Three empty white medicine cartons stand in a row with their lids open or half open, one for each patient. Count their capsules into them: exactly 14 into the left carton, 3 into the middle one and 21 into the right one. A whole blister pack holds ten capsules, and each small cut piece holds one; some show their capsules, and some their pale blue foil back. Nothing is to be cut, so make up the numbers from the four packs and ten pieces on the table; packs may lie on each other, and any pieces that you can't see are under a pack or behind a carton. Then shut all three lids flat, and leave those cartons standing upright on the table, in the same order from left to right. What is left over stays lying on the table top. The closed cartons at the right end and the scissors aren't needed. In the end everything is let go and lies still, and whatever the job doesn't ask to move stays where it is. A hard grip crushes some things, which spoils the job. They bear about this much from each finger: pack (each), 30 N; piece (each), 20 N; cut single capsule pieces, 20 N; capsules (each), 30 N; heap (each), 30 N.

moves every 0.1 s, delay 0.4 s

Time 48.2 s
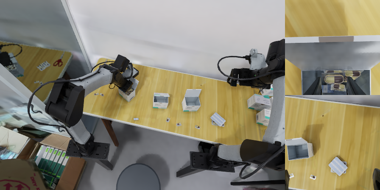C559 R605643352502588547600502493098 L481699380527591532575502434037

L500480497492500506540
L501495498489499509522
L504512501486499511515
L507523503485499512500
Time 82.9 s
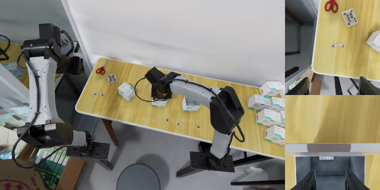C559 R526694367502593535600500495036 L429645365504589545600499493056

R544548441483484497500
R536546448486485501500
R529541457490485504500
R519528470494487506500
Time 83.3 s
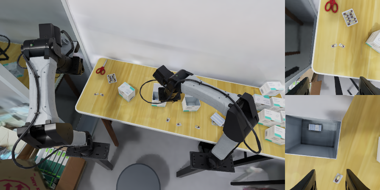C559 R539695350503598519599495510036 L429645365504589545600499493056

R511517480496489507500
R500504494500493507500
R496498500501496506500
R494494501502497504500
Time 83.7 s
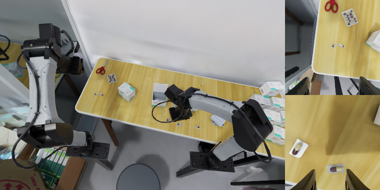C559 R553712332505600501597495523036 L429645365504589545600499493056

R496494500501499503500
R498494499
R499494499
R499494499
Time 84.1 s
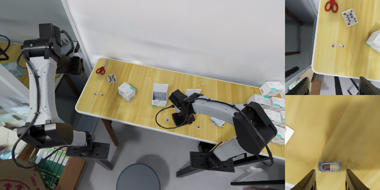C559 R554715331501600501596498528036 L429645365504589545600499493056

R500496498
R501498498
R501500498
hold
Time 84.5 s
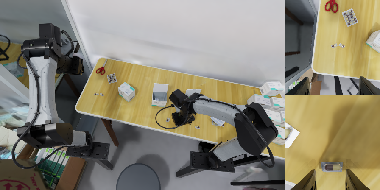C559 R553714331499600502596500529036 L429645365504589545600499493056

hold
hold
hold
R500501503
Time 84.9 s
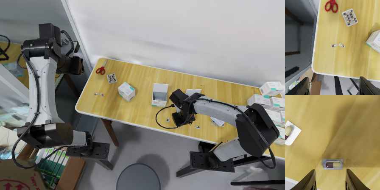C559 R553713331499600501596500529036 L429645365504589545600499493056

R501502505500502500500
R500506504
R500509504
R499513503
R499517502
R500516500
R500514500
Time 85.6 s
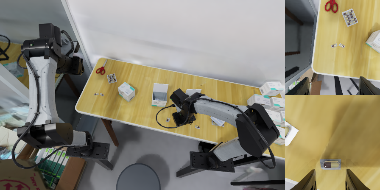C559 R554714331499600501596500528036 L429645365504589545600499493056

R500510501500501499495
R500508500500501499495
R501507499500501499495
R502507499499501499495
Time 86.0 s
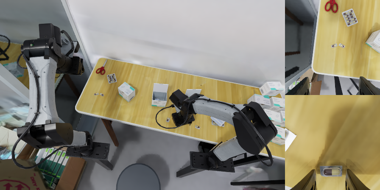C559 R553716331499600501596500528036 L429645365504589545600499493056

R502507499499501499495
R502506500499501499495
R501504499
R501504499
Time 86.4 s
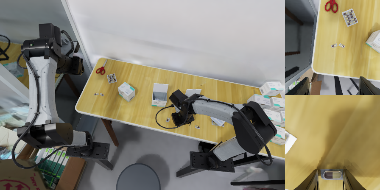C559 R553717332499600502596501528028 L429645365504589545600499493056

R501504498
R501504498
R501504498499500499495
R501504498499500499495
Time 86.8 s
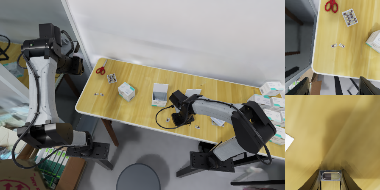C559 R553717332500600502596500528024 L429645365504589545600499493056

R501504498499501499495
R501504498
R501504498
R501504498
R501498498
R501493498
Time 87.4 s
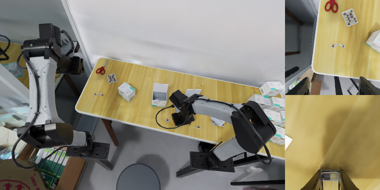C559 R554717332500600502596500527021 L429645365504589545600499493056

R498474502501502500500
R495456506504504500500
R486435517508507501500
R478421526513509502500
R471424535514510501500
R469433540514512499500
R466452546513514498500
R463468551514515498500
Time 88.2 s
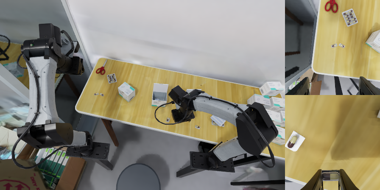C559 R549704337498600506598500521021 L429645365504589545600499493056

R465488550515516499500
R466500549518516500500
R475506537517514501500
R480506531517511503500
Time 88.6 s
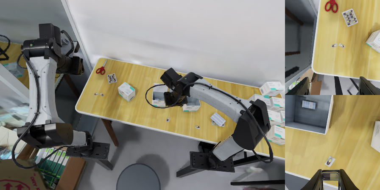C559 R536689352498598520599500510021 L429645365504589545600499493056

R487495522514508504500
R492490515511505503500
R495490510508503501500
R497491506506501500500
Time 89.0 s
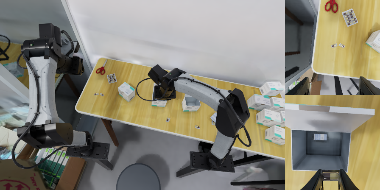C559 R528695362503596529600497497021 L429645365504589545600499493056

R498492505505500500500
R498492504505500500500
R498492503504500500500
R499493502
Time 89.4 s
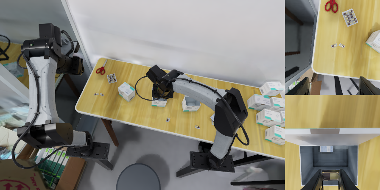C559 R527694365502594534600500493021 L429645365504589545600499493056

R500494501
R500494501
R500495501
R499495501
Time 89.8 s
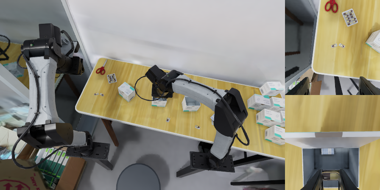C559 R527694366503593537600499493021 L429645365504589545600499493056

R499495501
R499495501
R499495500
R499496500
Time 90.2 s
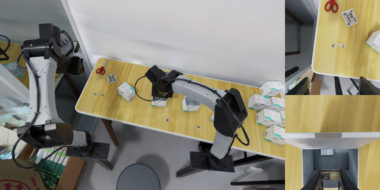C559 R527694366504593537600499493021 L429645365504589545600499493056

R499496501
hold
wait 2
R499503502
R500507503
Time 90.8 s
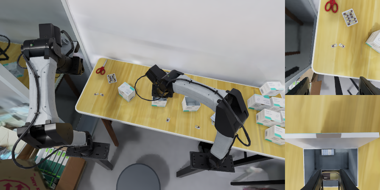C559 R527692366503592538600500493021 L429645365504589545600499493056

R500516505
R500526507
R502535507
R503542505497500498500
R504544504497500497500
R504543503497499497500
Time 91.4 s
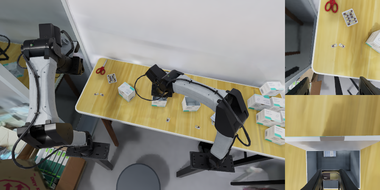C559 R526693367501592540600502493021 L429645365504589545600499493056

R504535502497499497500
R504528501497499497500
R504523501497499497500
R506522499496499497500
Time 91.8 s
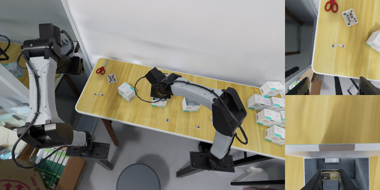C559 R525700368501591541600503492021 L429645365504589545600499493056

R507522498496499496500
R507523497495499496500
R507518495495499496515
R507513494495499496515
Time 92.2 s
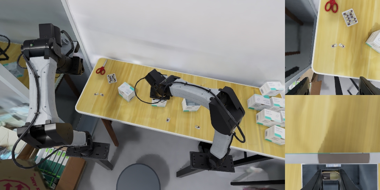C559 R525701369500591542600504492021 L429645365504589545600499493056

R507498492496499496509
R506482490496499497500
R505465487495494496500
R504449486495490495500
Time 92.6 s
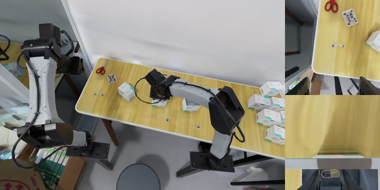C559 R525702370500591541600503492035 L429645365504589545600499493056

R508447476492477492500
R514453465487465488500
R522479449482453484500
R527501440479446483500
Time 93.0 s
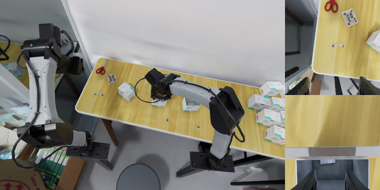C559 R526696368503592538600499495035 L429645365504589545600499493056

R530529435479443484500
R530549434478441486500
R522563445480443491500
R511568459482446497500
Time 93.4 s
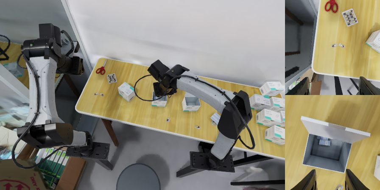C559 R530685359500595530595490530035 L429645365504589545600499493056

R501556476488457502500
R495544487491467504500
R492527495495478505500
R493516497496487504500
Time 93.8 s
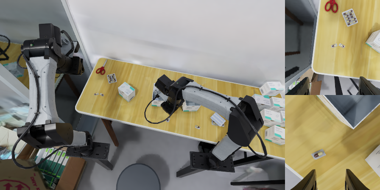C559 R540702340505600508565490576035 L429645365504589545600499493056

R497509495496493502500
R500507494495496501500
R501507492495498500500
R502507492495498500500
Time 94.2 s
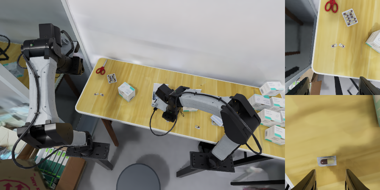C559 R539712339500600506543495590035 L429645365504589545600499493056

R502507493495499500500
R503506494496500499500
R502503496
R502501497
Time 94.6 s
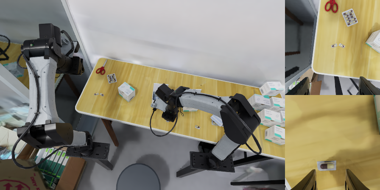C559 R538712339499600505540496591035 L429645365504589545600499493056

R502500498
R502500498
R501499498
hold
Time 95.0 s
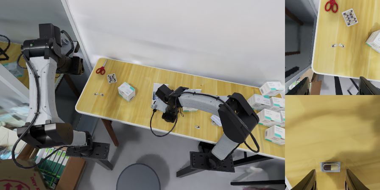C559 R538713338499600502540499592035 L429645365504589545600499493056

hold
hold
hold
hold
R499504502
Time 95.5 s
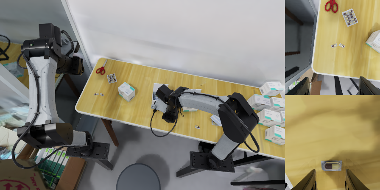C559 R539713337499600501540499592035 L429645365504589545600499493056

R499509502
R499513502
R499516502
R498513503
R497509504
R496505504502500502495
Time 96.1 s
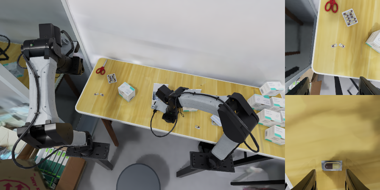C559 R539715337500600501540499592035 L429645365504589545600499493056

R497503504502500502495
R497503503501500501495
R497503502501500501495
R497503502501500501495
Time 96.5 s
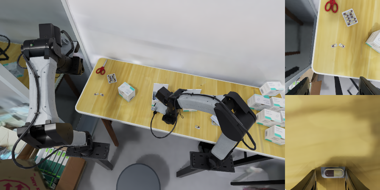C559 R539718337500600501540499592033 L429645365504589545600499493056

R498503502501500501495
R499503501
R500503501
R500503501
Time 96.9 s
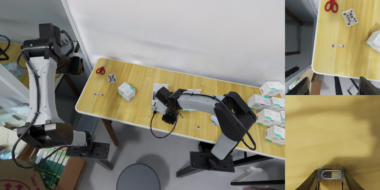C559 R539718337500600501540499592027 L429645365504589545600499493056

R500503501
R499503501500500500495
R499503500500500500508
R499503501
R499502501
R500502501
